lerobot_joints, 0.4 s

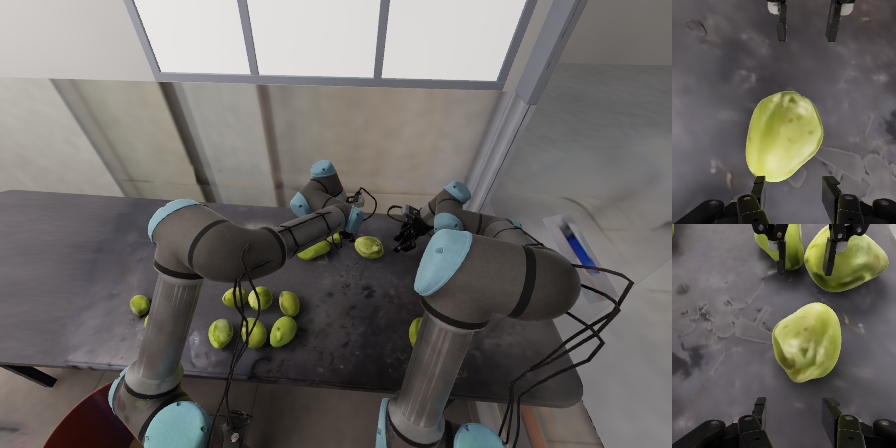R joints 75 -66 97 -117 -63 81, 636 -205 107, 6 46 -89, 99 -12 1, 50. L joints 59 -53 77 -123 -110 -116, 672 -41 106, -5 -36 -93, -99 11 1, 50. Camera -102 -17 949, 70 4 -71, 6 -100 1
{"right_j1.pos": 75.4, "right_j2.pos": -66.2, "right_j3.pos": 97.2, "right_j4.pos": -117.1, "right_j5.pos": -62.6, "right_j6.pos": 81.1, "right_grip.pos": 57, "left_j1.pos": 59.3, "left_j2.pos": -52.7, "left_j3.pos": 76.9, "left_j4.pos": -123.2, "left_j5.pos": -109.5, "left_j6.pos": -115.6, "left_grip.pos": 58}

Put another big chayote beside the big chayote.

{"right_j1.pos": 76.9, "right_j2.pos": -63.7, "right_j3.pos": 93.5, "right_j4.pos": -116.8, "right_j5.pos": -62.4, "right_j6.pos": 83.2, "right_grip.pos": 57, "left_j1.pos": 61.0, "left_j2.pos": -50.5, "left_j3.pos": 72.5, "left_j4.pos": -120.1, "left_j5.pos": -109.6, "left_j6.pos": -113.3, "left_grip.pos": 57}
